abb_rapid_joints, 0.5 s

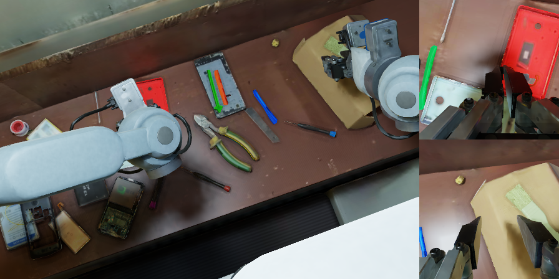R joints -4 9 -67 127 105 -9 49, 400 -311 122, 55 -4 -84, -8 -100 0, 39. L joints -15 -57 90 -108 -134 -15 -64, 439 102 52, 43 7 -90, 14 -99 -1, 5. Camera 116 59 1029, 22 -8 -97, -35 -94 0
T_ROB_R: MoveAbsJ [-3.6,9.0,-67.4,126.5,105.1,-8.6,49.0], vmax, fine, tool0;
T_ROB_R: g_MoveTo 39.0;
T_ROB_L: MoveAbsJ [-15.5,-56.9,89.7,-108.1,-134.2,-15.2,-64.1], vmax, fine, tool0;
T_ROB_L: g_MoveTo 5.1;

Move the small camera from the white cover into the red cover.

T_ROB_R: g_MoveTo 40.1;
T_ROB_L: MoveAbsJ [-12.3,-63.0,86.6,-100.4,-134.1,-12.5,-63.8], vmax, fine, tool0;
T_ROB_L: g_MoveTo 1.0;
